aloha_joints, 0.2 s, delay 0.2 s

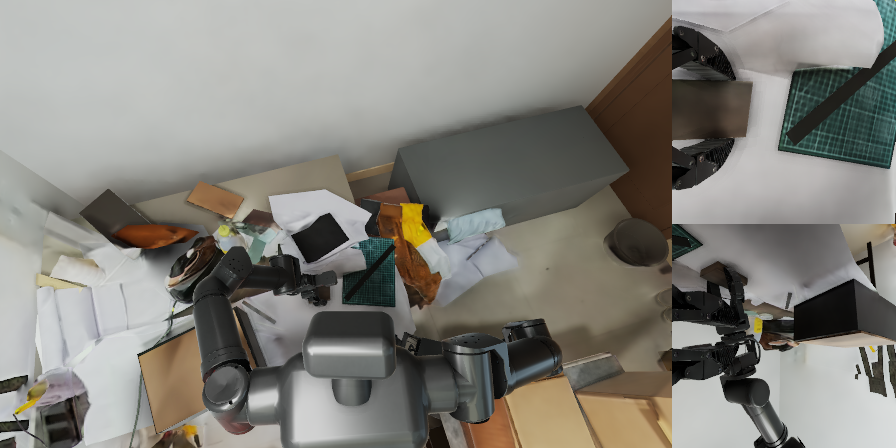R joints -24 -61 107 -113 64 21 -35, 166 -27 206, 42 89 -17, 7 15 99, 22. L joints 107 158 44 -81 63 16 -3, 337 68 15, 3 -34 -94, -100 -9 0, 70. Camera 28 21 1394, 41 -2 -91, -6 -100 -1
[1.868, 2.757, 0.772, -1.408, 1.091, 0.285, -0.056, 0.66, -0.420, -1.070, 1.862, -1.966, 1.121, 0.372, -0.605, 0.21]

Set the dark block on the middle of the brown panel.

[1.856, 2.753, 0.772, -1.426, 1.096, 0.292, -0.054, 0.51, -0.420, -1.070, 1.862, -1.966, 1.121, 0.372, -0.605, 0.21]
